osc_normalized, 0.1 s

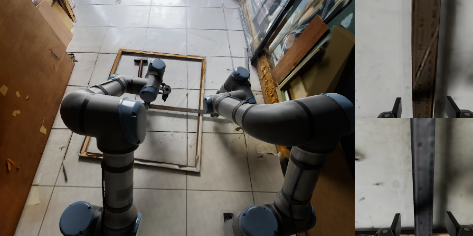R 589 -218 38, 2 25 -97, -100 9 0, 60. L 623 151 39, 3 26 -97, -100 9 0, 60. Camera -108 -19 1023, 55 0 -84, 2 -100 2

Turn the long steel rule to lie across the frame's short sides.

[0.000, 0.000, 0.000, 0.000, 0.000, 0.000, -0.37, -0.001, 0.000, -0.002, 0.000, 0.000, 0.000, -0.37]
